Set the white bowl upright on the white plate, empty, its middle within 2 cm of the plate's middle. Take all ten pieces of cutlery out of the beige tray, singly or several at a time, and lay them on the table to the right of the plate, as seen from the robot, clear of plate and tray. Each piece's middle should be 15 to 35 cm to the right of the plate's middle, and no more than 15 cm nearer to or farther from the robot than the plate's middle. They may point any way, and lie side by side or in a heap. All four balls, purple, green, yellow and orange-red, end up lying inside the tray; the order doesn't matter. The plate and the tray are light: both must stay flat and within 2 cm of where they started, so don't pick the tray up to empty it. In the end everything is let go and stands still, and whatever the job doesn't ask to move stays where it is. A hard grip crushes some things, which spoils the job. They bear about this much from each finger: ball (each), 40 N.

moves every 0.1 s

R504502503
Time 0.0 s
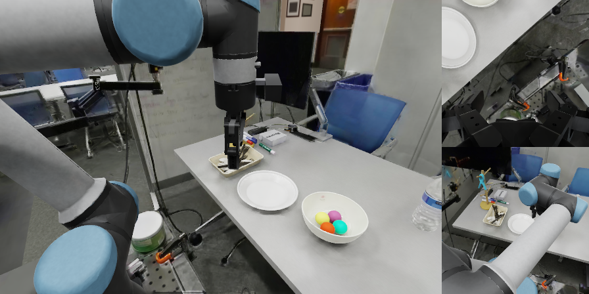C529 R498564351498600500484500401085

R508505506500499500500
R519512515499496500500
R529518522498493500500
R545527534495487499500
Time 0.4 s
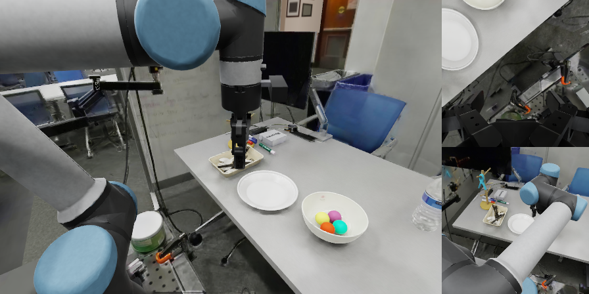C529 R502566354499600500487499401085

R557534544493482498500
R568541552491475497500
R574545558489470497500
R578548561488466497500
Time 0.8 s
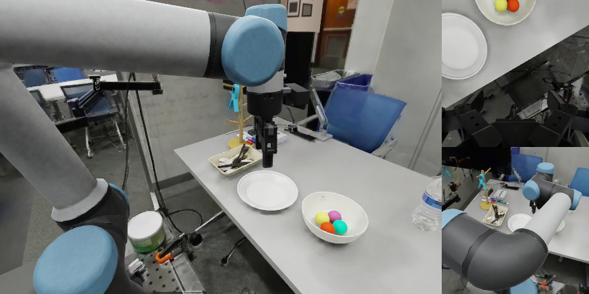C529 R518575365502600493505493400085

R580550563487463497500
R581551563487463497500
R581551563487464497500
R573551556489470497500
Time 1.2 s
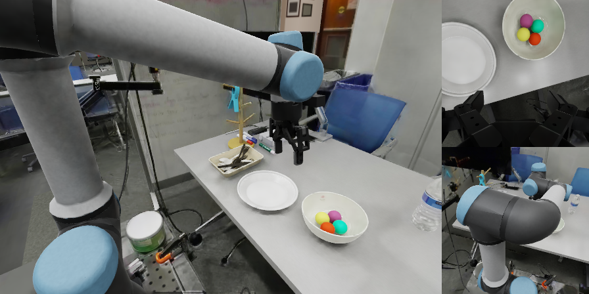C529 R538586380508598484534482408085

R565551548490475498500
R550546535493482498500
R538541525495487499500
R525531515497492500500
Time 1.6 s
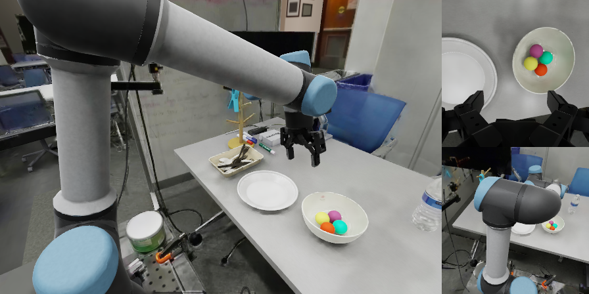C529 R551597389513597479548475416085

R516523509498495500500
R509514505
R505509503
R502505502
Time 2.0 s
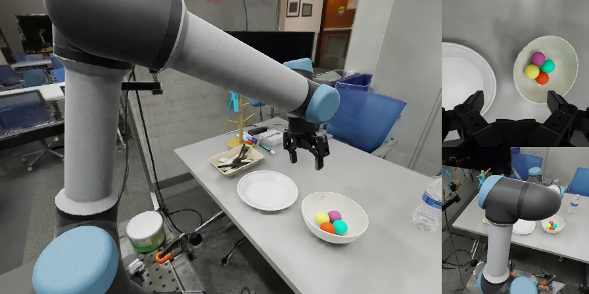C529 R554601390514597478551474418085

R500504501
R500503501
R499502501
R499502500
hold
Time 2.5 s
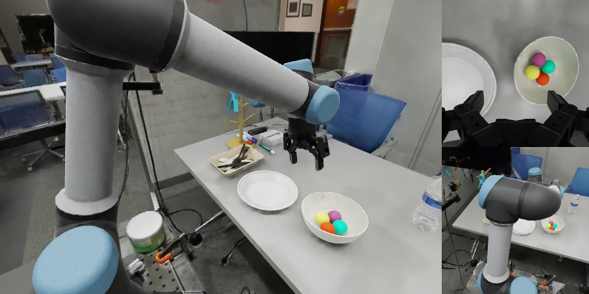C529 R554601391514597478551474418085

hold
hold
R500506499500500500460
R501511498500500500460
R504526495500500500460
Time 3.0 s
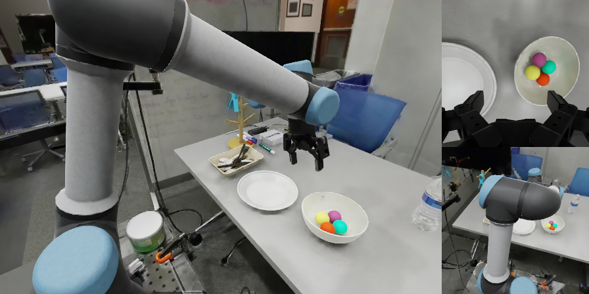C529 R555602391514597478551474418078

R506539493
R509552490500500500460
R510560488500501500475
R510562486500501500487
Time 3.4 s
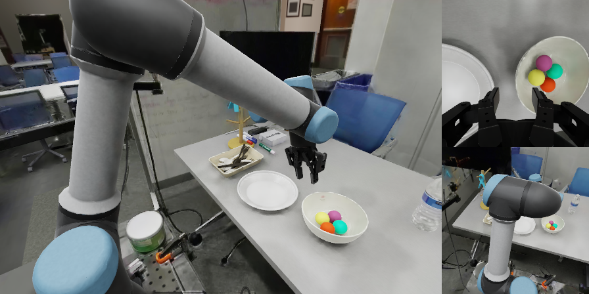C529 R556613389514597478552474418040

R510561485500501500487
R508552486
R507544488
R505532490
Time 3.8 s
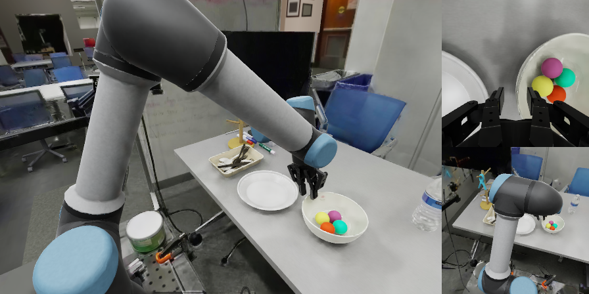C529 R558626386514597478551474418032

R504523493
R502514495500500500468
R502508496500500500468
R501505497500500501468
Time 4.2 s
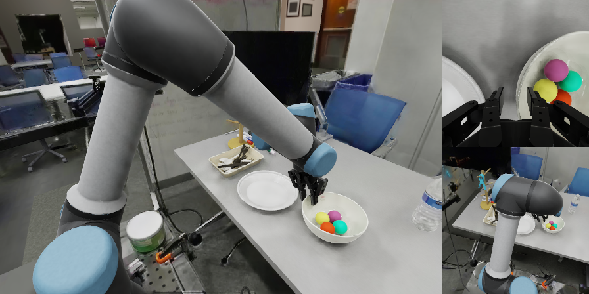C529 R559630386514597478552474418026

R501503497
R501502497500501501481
R501501497500501500495
R500501498500501500494
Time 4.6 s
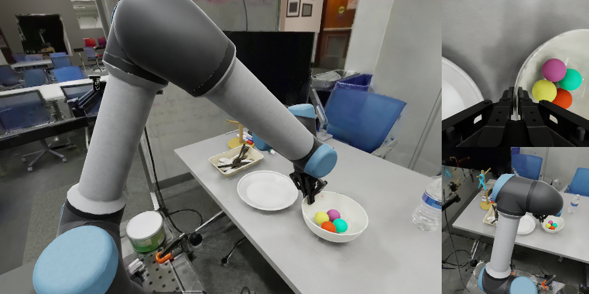C529 R559631385514597478552474418006

R500501498500501500494
hold
R499495499
R499490499
R497478502
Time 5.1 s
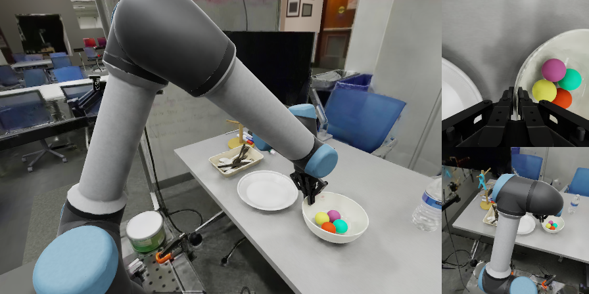C529 R559631385513597478551474418006

R496466504
R488464516
R479466527
R465474544
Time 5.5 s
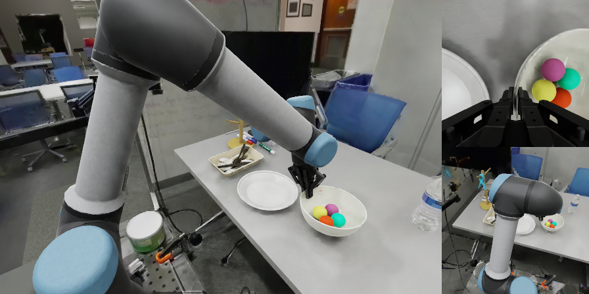C529 R556624387512597478551474418006

R453481557
R443487568
R437490575
R433492579
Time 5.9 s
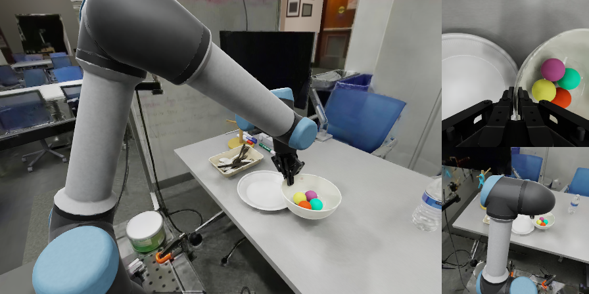C529 R544622402512597478551474418006

R431493580
R435494575
R440495570
R451496557
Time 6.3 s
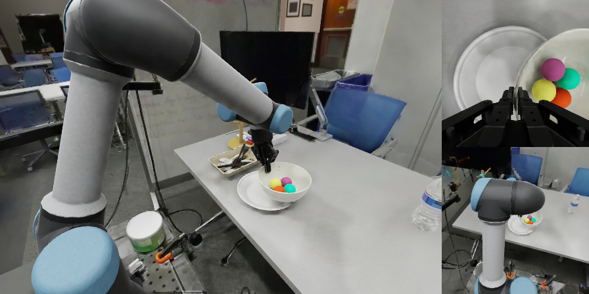C529 R529621419513597478551474418006

R461496546
R472497532
R481497523
R488497515
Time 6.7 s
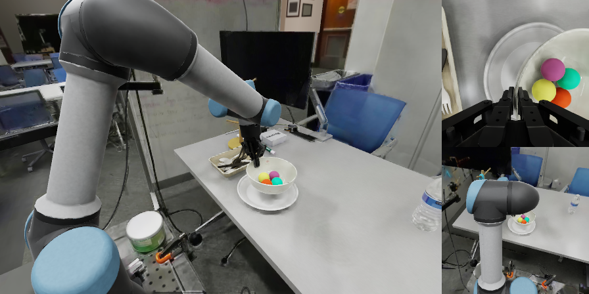C529 R521621427513597477551474418006

R493497510
R496497507
R498497505
R499497504
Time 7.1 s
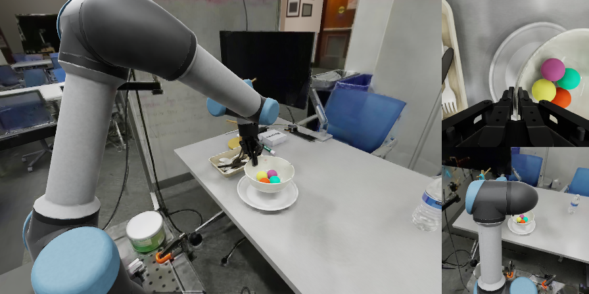C529 R520621429513597478551474418006

R500498502
hold
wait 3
R500504499
R500508499
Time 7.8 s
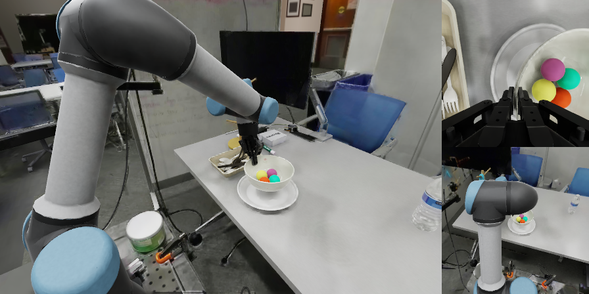C529 R520620430514597478551474418006

R500517499
R499525499
R499528499
R499529499
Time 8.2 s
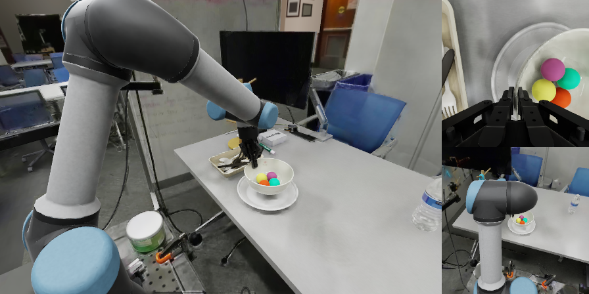C529 R520625430514597478551474418006

R499523498
R499518498
R499513498500500501524
R499508498500500501525
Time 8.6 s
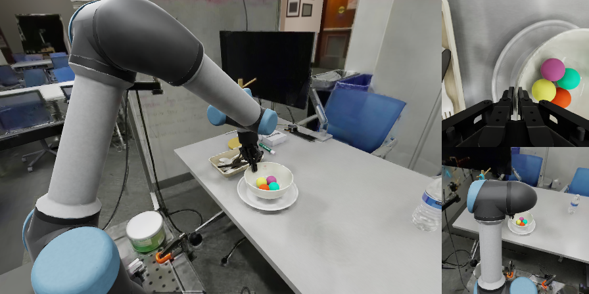C529 R520629430514597478551474418006

R499506499500500500525
R499504498500500500525
R500504498499500500514
R500503498
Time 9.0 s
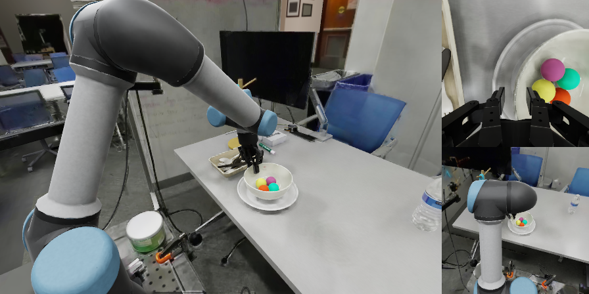C529 R520630430514597479551474418030

R500502498
hold
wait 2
R499495501
R499490503
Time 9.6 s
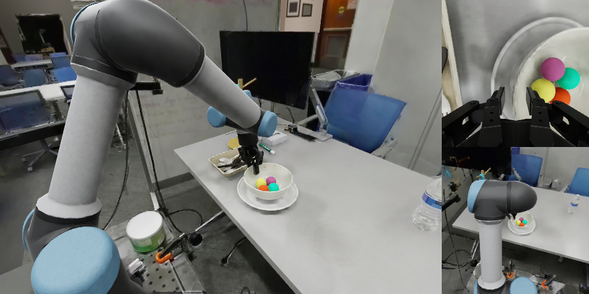C529 R520630429514596477551474418030

R497477506
R496464509
R494456516502500500500
R492453521503500501500
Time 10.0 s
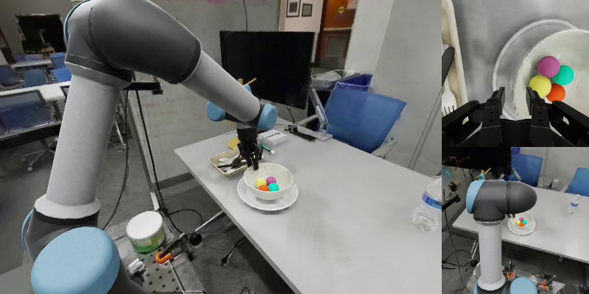C529 R519624431513596477551474418030

R490461533512500506500
R488470543520500511500
R489479544522500512500
R491485541521500512500
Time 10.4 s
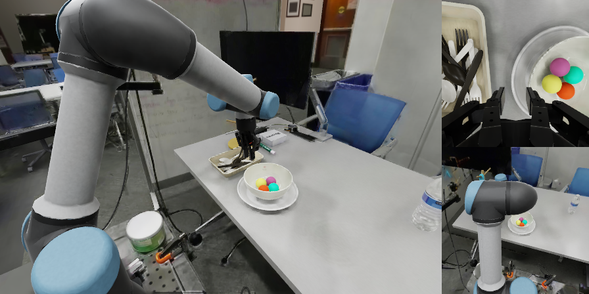C529 R516618439506599488552487416030

R495489532515500508500
R497491523511500505500
R499493515507500503500
R500495509504500501500
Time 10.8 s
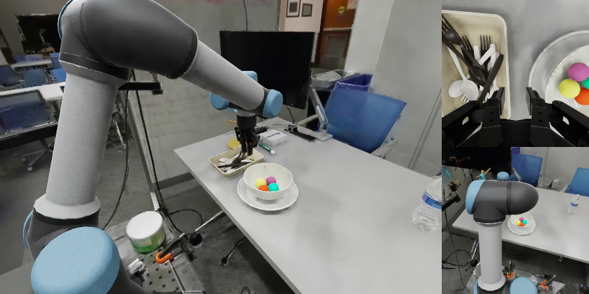C529 R515616445500600498553499415030

R501496506
R502496504
R502497503
R502497502
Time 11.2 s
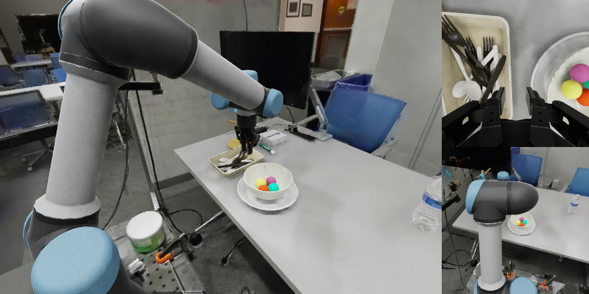C529 R515616446500600500553500415030

R501498501
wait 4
R495500501501502502500
R490501502501503503500
R476505506505513510500
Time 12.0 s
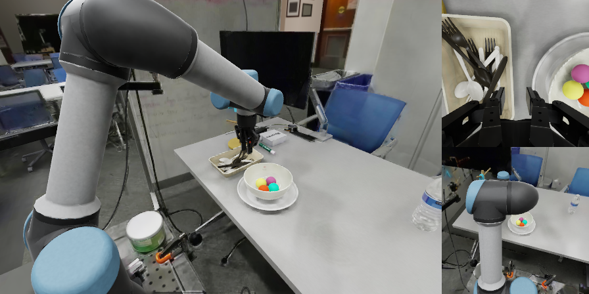C529 R514615446499600501552501414030

R463510508508522517500
R454519510511531525500
R451526511514538530500
R458529510512534528500
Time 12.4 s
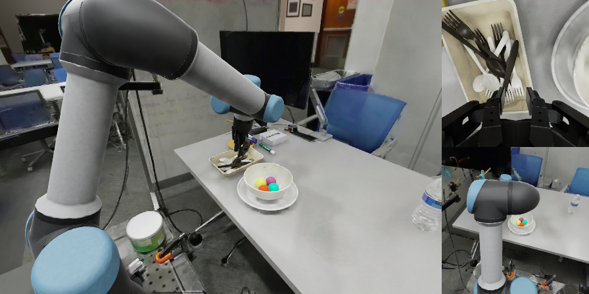C529 R505619449483598512530517406030

R466530508510529523500
R477525505507520516500
R484520503504513511500
R490514501502507506500
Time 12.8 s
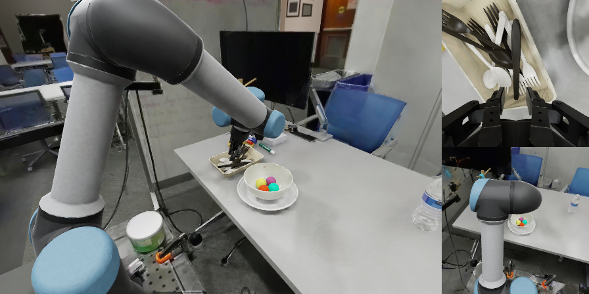C529 R499625451472593523508527404030

R494510500501504504500
R496507499
R497506499
R498505498
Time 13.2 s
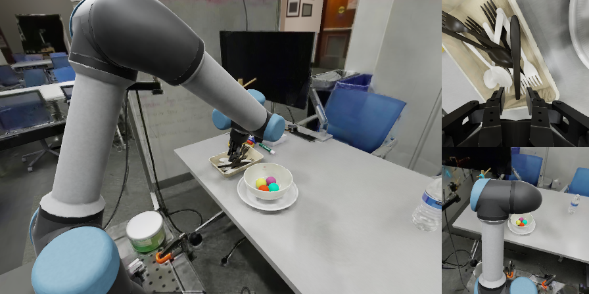C529 R498626451471592525505528404030

R498505498
R498504498
R499503499
hold
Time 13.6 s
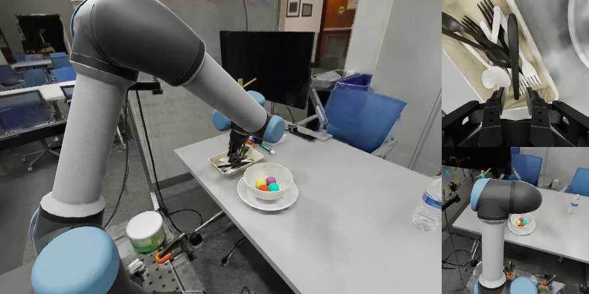C529 R497627451470592525505527404030

hold
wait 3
R501503502
R503507504
R504513506
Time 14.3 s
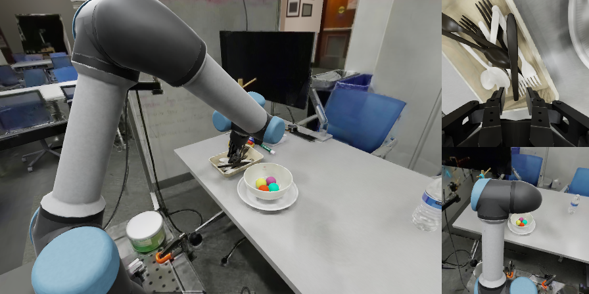C529 R498628451470592525505527404030

R504518509
R502520509
R500520509
R498518508
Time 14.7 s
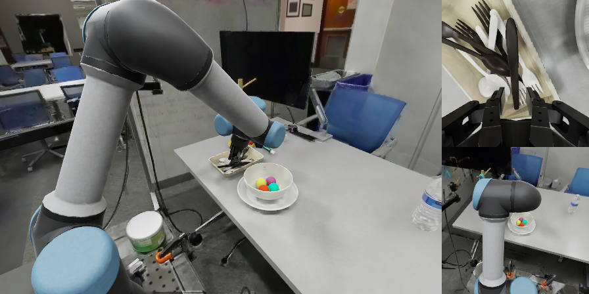C529 R498632452470592525504527404030

R496517507
R497514506
R498511504
R499508503
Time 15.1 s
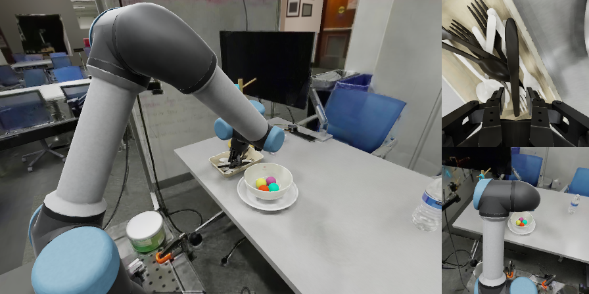C529 R498636453470592525504527404030

R499505502
R499503502
R499501502
R498500502
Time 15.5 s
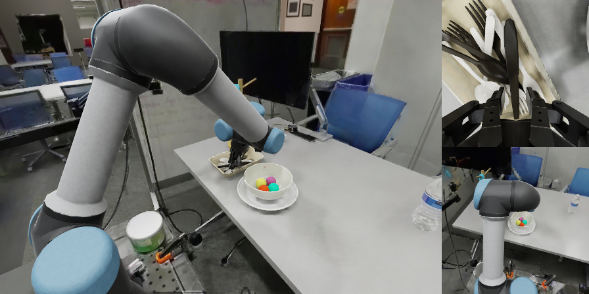C529 R498637453470592525504527404030

R498500502
R499499501
hold
hold
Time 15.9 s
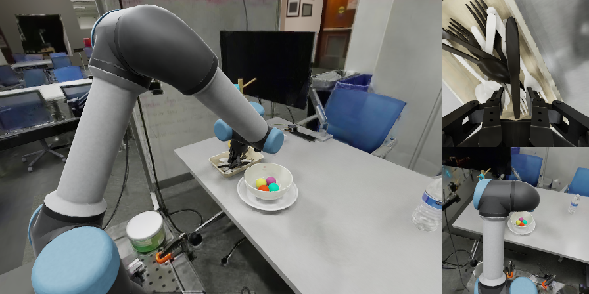C529 R498637454470592525505527404030

hold
hold
R500499500500500500470
R500499500500500500470
R500499500500500500470
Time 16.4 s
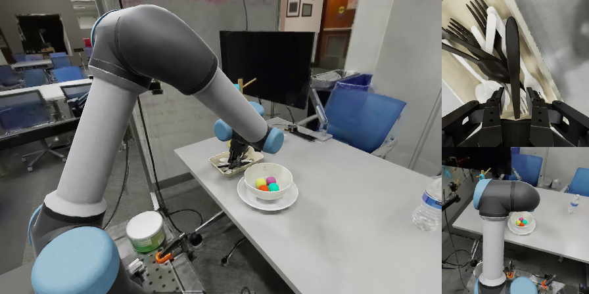C529 R498637454470592525505527404023

hold
R500499500500500500483
R500499500500500500488
R501495499500500500488
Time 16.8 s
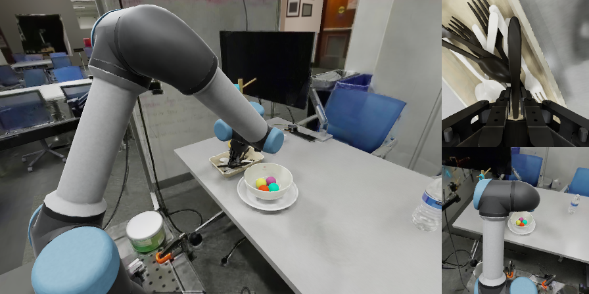C529 R498637454470592525505527404012

R502490499500500500488
R504478498500499499490
R506468497
R509453497496491493490
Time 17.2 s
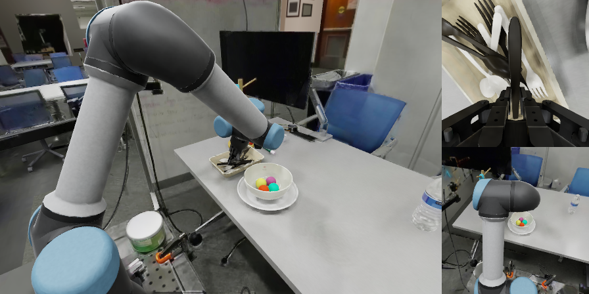C529 R498633454470592524506527404012

R511441498493483489490
R519440493489475484490
R525442489487469480490
R535456482486467480490
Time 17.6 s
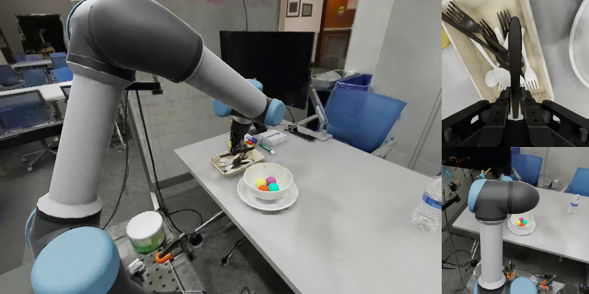C529 R502619452478597512525518405012

R542470476486467480490
R541482476489474484490
R537490478491480488490
R527495484494487492490
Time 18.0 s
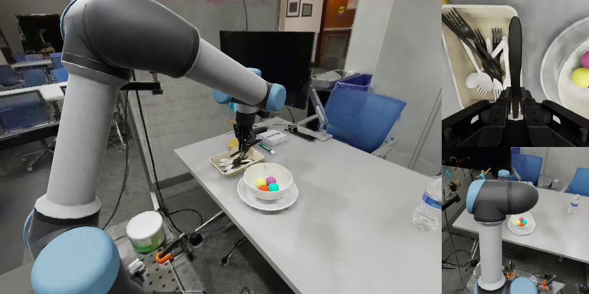C529 R511614447490600499548504413012

R520497488497492495490
R513499492498496497490
R508500495
R505500497
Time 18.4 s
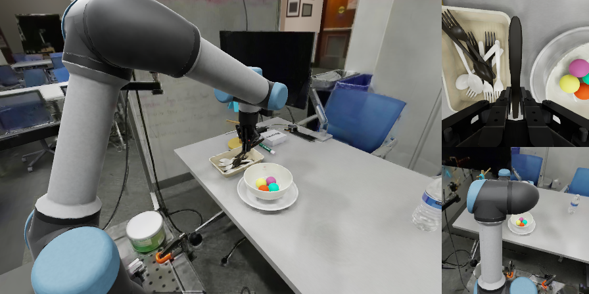C529 R514613445493600496553500415012

R504500498
R503500499
R503500499
R502500499
